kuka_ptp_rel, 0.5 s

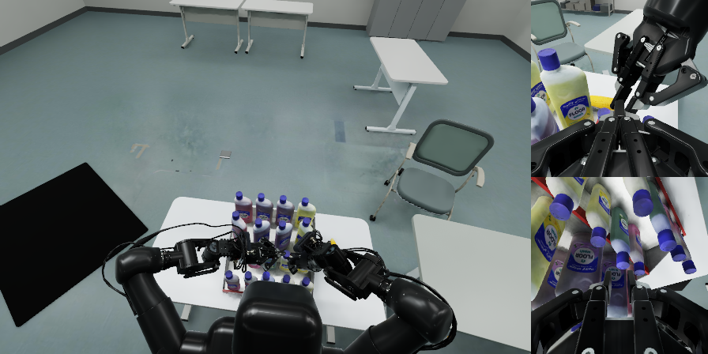R joints 143 -37 -47 115 -45 23 4, 342 -84 309, 36 43 -83, -77 64 0, 22. L joints -102 43 20 -110 79 6 -13, 338 -43 343, 23 -90 -37, -97 -25 0, 0. Camera -42 8 1223, 65 4 -76, 9 -100 3

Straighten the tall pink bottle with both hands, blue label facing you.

R: PTP_REL {A1 -0.16, A2 6.48, A3 4.59, A4 -9.55, A5 4.57, A6 2.51, A7 2.30}
R: GRIP(0.0)
L: PTP_REL {A1 -1.70, A2 10.53, A3 1.14, A4 -1.49, A5 -0.74, A6 -2.20, A7 -3.08}
L: GRIP(50.1)
